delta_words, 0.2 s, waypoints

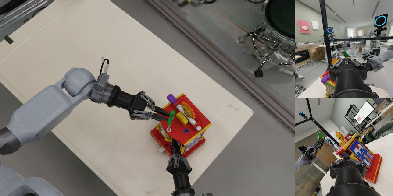R 89 1182 390, -14 7 99, 71 70 5, 0. L 66 1039 413, 93 11 -36, -36 0 -93, 12. Camera 1335, 0 91 42, 100 0 0

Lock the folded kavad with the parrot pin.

R tipaway 0 L down 5 near 1 close 12
